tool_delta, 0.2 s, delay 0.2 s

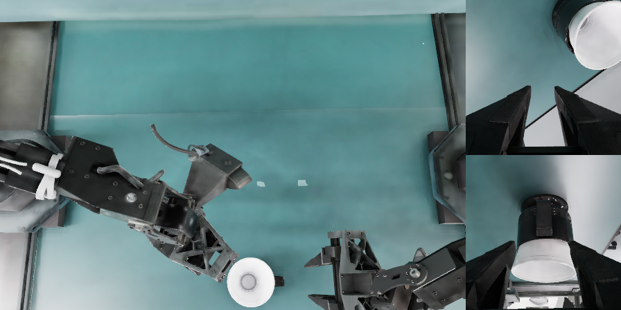R 119 697 -29, -51 86 -1, 2 0 -100, 41. L -65 641 21, 20 96 -18, 79 -27 -54, 17. Camera 811, -2 97 26, 100 2 0

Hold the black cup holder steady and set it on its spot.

R503503499499501498502 L503499502501500499501
